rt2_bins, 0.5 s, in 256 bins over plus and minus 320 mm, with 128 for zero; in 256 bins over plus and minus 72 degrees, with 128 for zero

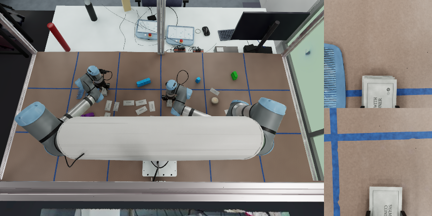R 480 -83 19, 0 0 -100, -5 -100 0, 45. L 587 490 35, 0 0 -100, -5 -100 0, 46. Camera -160 4 1564, 35 -1 -94, -1 -100 1

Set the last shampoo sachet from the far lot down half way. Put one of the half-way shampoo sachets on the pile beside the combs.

0 128 128 128 128 128 128 87 128 128 128 128 128 128 88
